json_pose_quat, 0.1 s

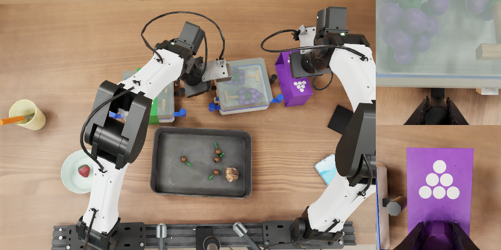R 442 -276 97, 30 4 -95, 12 -99 -1, 22. L 419 -22 37, 5 -46 -89, -99 -12 1, 18. Camera 28 34 902, 30 0 -95, -2 -100 -1
{"right": {"position": [0.442, -0.276, 0.097], "rotation": [0.013, -0.986, -0.060, -0.152], "gripper": 0.022}, "left": {"position": [0.419, -0.022, 0.037], "rotation": [0.162, 0.729, -0.642, 0.173], "gripper": 0.018}}

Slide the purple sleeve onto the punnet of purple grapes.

{"right": {"position": [0.442, -0.277, 0.101], "rotation": [0.015, -0.986, -0.057, -0.154], "gripper": 0.011}, "left": {"position": [0.427, -0.033, 0.036], "rotation": [0.158, 0.732, -0.639, 0.173], "gripper": 0.004}}
